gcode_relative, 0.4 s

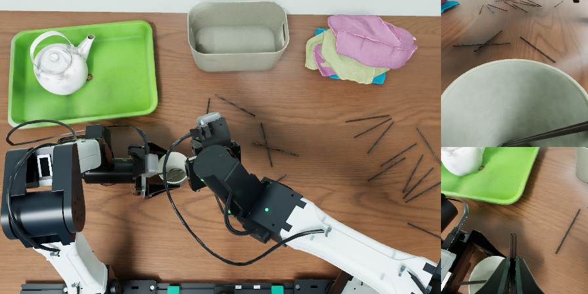R 288 63 209, 70 44 -56, 40 -89 -19, 3. L 274 118 63, 6 -97 -23, -100 -6 0, 67. Camera 44 39 904, 33 -3 -94, -1 -100 3

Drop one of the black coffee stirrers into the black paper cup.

T1 G91 G1 X-2.7 Y47.8 Z0.1 A-0.1 B-12.5 C10.0 S0.0
T2 G91 G1 X0.0 Y0.0 Z0.0 A0.0 B0.0 C0.0 S65.5
